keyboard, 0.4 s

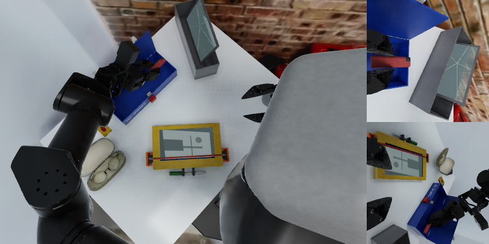R 186 661 175, -83 55 -4, -5 -1 100, 51. L -103 776 355, 51 67 54, 73 0 -69, 21. Camera 854, 0 98 19, 100 0 0

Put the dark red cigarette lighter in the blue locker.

L> d1 f25 s1 x21
